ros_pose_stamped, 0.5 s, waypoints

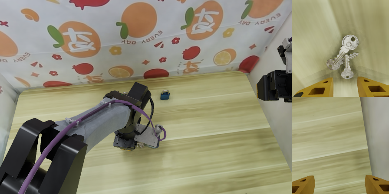R 265 -319 248, 41 -6 -91, -15 -99 0, 54. L 269 63 21, 5 0 -100, -96 28 -5, 23. Camera 1 39 695, 54 -6 -84, -11 -99 0
right_pose: {position: {x: 0.2649, y: -0.3188, z: 0.2483}, orientation: {x: 0.975, y: -0.074, z: 0.211, w: 0.016}}
right_gripper: {position: 0.0538}
left_pose: {position: {x: 0.2695, y: 0.0632, z: 0.0211}, orientation: {x: -0.601, y: 0.798, z: -0.016, w: 0.019}}
left_gripper: {position: 0.0232}

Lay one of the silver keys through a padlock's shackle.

right_pose: {position: {x: 0.2651, y: -0.3190, z: 0.2483}, orientation: {x: 0.975, y: -0.072, z: 0.208, w: 0.016}}
right_gripper: {position: 0.0541}
left_pose: {position: {x: 0.2659, y: 0.0669, z: 0.0093}, orientation: {x: -0.602, y: 0.799, z: 0.001, w: 0.009}}
left_gripper: {position: 0.0227}
